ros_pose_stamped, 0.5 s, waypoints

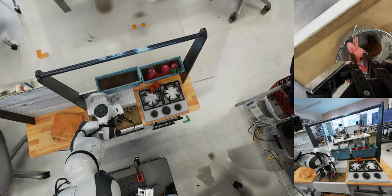R 644 -18 71, 0 0 -100, 51 86 0, 20. Camera 451 -199 1232, 24 -6 -97, -25 -97 0
pose: {position: {x: 0.6442, y: -0.0184, z: 0.0711}, orientation: {x: -0.266, y: -0.964, z: 0.001, w: 0.000}}
gripper: {position: 0.0199}

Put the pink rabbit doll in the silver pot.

gripper: {position: 0.0463}
